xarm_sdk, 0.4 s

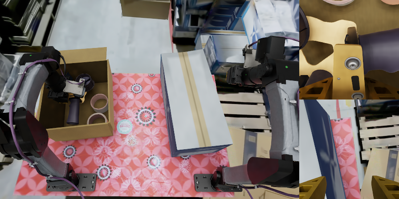R 364 -350 272, 48 -6 -88, -12 -99 0, 47. L 343 348 135, -2 -1 -100, -100 3 2, 29. Camera -7 2 850, 43 -2 -90, 0 -100 2
right.set_servo_cartesian([364.1, -349.9, 271.9, 179.7, -29.0, -6.5])
right.set_gripper_position(433)
left.set_servo_cartesian([343.2, 348.3, 134.7, 179.0, -0.3, -91.7])
left.set_gripper_position(261)

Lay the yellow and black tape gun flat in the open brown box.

right.set_gripper_position(427)
left.set_servo_cartesian([347.7, 349.0, 98.0, 180.2, 0.0, -91.9])
left.set_gripper_position(0)
